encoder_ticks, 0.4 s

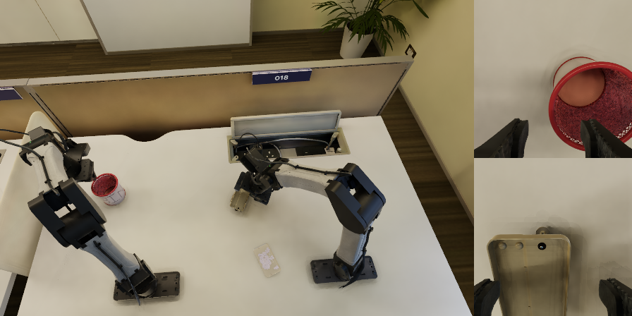R joints 42 104 64 -30 -9 69, 277 -29 48, 15 34 -93, -40 -84 -37, 66. L joints 34 107 93 -67 7 34, 333 512 140, 19 -1 -98, -1 -100 1, 35. Camera -153 32 969, 53 -3 -84, -8 -100 -1
2521,3230,2782,1704,1950,2830,66,2438,3269,3109,1288,2129,2435,35

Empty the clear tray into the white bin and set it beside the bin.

2529,3228,2844,1638,1960,2845,78,2438,3269,3109,1288,2129,2435,36
